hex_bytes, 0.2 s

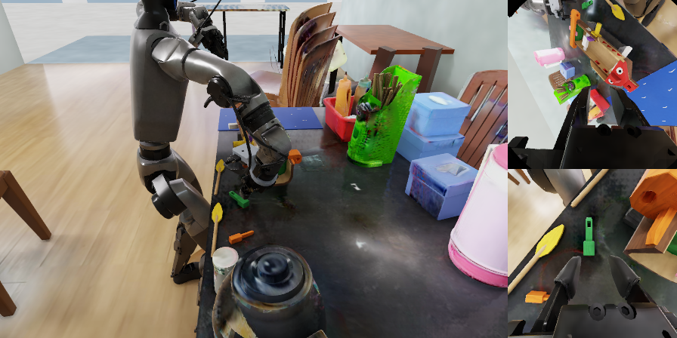R -8 472 632, -32 86 40, 75 -3 66, 40. L -94 246 1031, 50 70 -51, -41 71 57, 28. Camera 519, 0 54 84, 100 0 0

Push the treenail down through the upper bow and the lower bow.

7F97FB8008007FF80D819800800800800800800A81
